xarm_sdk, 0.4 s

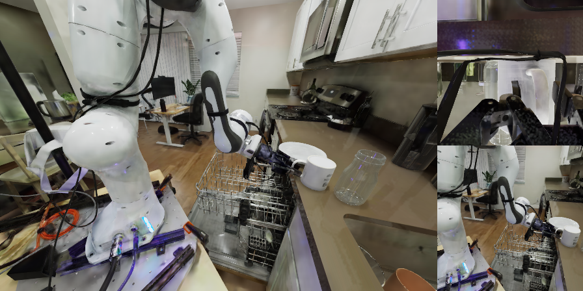R 518 -245 39, 47 -83 -29, 87 49 0, 37. Camera 28 -415 357, 52 72 -45, 81 -59 0
arm.set_servo_cartesian([518.0, -244.8, 39.1, 180.0, 72.9, 119.2])
arm.set_gripper_position(380)

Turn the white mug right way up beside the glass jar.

arm.set_servo_cartesian([513.8, -240.2, 33.2, 181.1, 71.7, 121.1])
arm.set_gripper_position(386)
